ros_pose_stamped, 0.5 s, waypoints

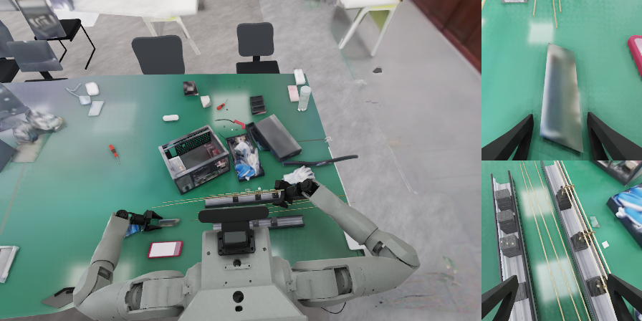R 470 -216 178, 20 68 -71, 96 -27 1, 89. L 436 435 16, -2 -82 -57, -100 2 0, 55. Camera -99 -12 1382, 56 -3 -83, -8 -100 -2
right_pose: {position: {x: 0.4704, y: -0.2163, z: 0.1776}, orientation: {x: -0.736, y: -0.559, z: -0.307, w: 0.228}}
right_gripper: {position: 0.0890}
left_pose: {position: {x: 0.4364, y: 0.4346, z: 0.0159}, orientation: {x: 0.621, y: -0.632, z: 0.323, w: 0.331}}
left_gripper: {position: 0.0553}

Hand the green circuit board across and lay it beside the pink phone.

right_pose: {position: {x: 0.4700, y: -0.2139, z: 0.1791}, orientation: {x: -0.733, y: -0.561, z: -0.309, w: 0.230}}
right_gripper: {position: 0.0900}
left_pose: {position: {x: 0.4375, y: 0.4383, z: 0.0235}, orientation: {x: 0.622, y: -0.633, z: 0.323, w: 0.329}}
left_gripper: {position: 0.0565}
